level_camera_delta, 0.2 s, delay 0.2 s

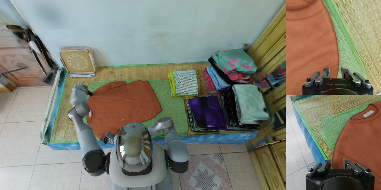R -366 1346 361, -66 71 27, 43 7 90, 31. L -518 1344 800, 5 91 42, -84 -19 51, 30. Camera 1368, -1 86 50, 100 1 0

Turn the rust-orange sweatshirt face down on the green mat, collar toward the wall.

R502504496499499499469 L499507496500500500470
